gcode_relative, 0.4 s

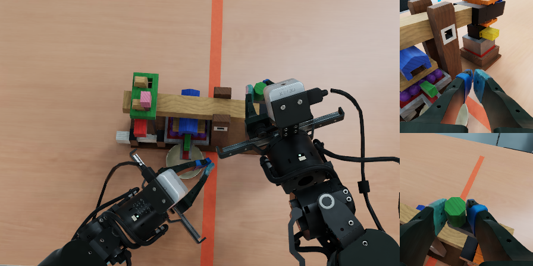R 319 -67 208, 88 33 -35, 34 -94 -1, 17. L 243 0 81, 65 -75 -15, -76 -64 -10, 0. Camera 44 4 914, 29 1 -96, 3 -100 0

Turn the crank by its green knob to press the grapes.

T1 G91 G1 X-14.7 Y-6.0 Z0.4 A-0.2 B0.0 C0.4 S13.8
